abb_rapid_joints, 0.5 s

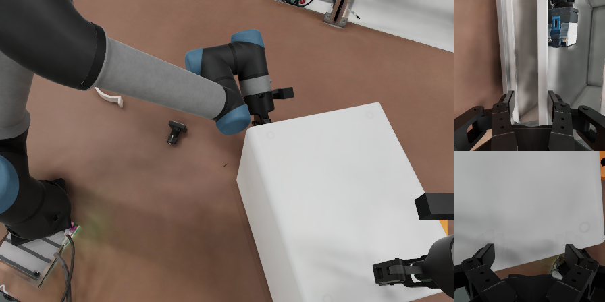R joints -203 -117 117 -88 -90 17, 141 -239 322, -3 -2 -100, 39 -92 1, 85. L joints -181 -54 101 -131 -144 8, 359 44 88, -64 -50 -59, -46 -37 81, 40. Camera -1 -1 832, 39 18 -90, 41 -91 0
T_ROB_R: MoveAbsJ [-203.2,-116.8,116.7,-88.1,-89.9,16.6], vmax, fine, tool0;
T_ROB_R: g_MoveTo 84.9;
T_ROB_L: MoveAbsJ [-181.1,-53.8,101.3,-131.1,-144.1,7.6], vmax, fine, tool0;
T_ROB_L: g_MoveTo 40.2;

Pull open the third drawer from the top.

T_ROB_L: MoveAbsJ [-181.1,-57.4,100.4,-128.4,-133.7,6.1], vmax, fine, tool0;
T_ROB_L: g_MoveTo 40.4;
